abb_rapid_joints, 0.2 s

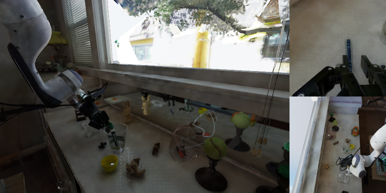R joints 17 13 15 -137 -70 129 -40, 485 150 49, 43 -52 -74, -77 -63 -1, 28. Camera 208 -444 396, 63 72 -28, 75 -66 -2
MoveAbsJ [16.9,12.8,15.3,-136.8,-70.2,128.9,-40.0], vmax, fine, tool0;
g_MoveTo 27.6;

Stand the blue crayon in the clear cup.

MoveAbsJ [17.5,14.2,14.9,-135.6,-70.3,127.9,-40.0], vmax, fine, tool0;
g_MoveTo 27.4;
